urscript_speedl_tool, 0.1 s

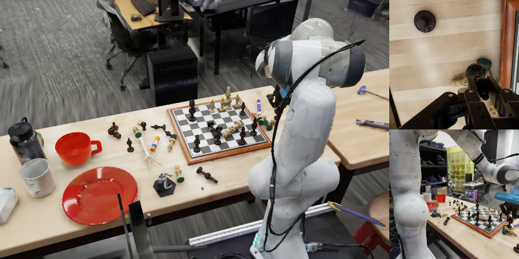R 360 855 1145, -2 100 3, -97 -1 -23, 21. Camera 965, 0 64 77, 100 0 0

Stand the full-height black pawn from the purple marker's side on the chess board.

speedl(in_tool([-0.079, 0.124, -0.002, -0.02, -0.02, 0.02]), a=5)
rq_move(255)
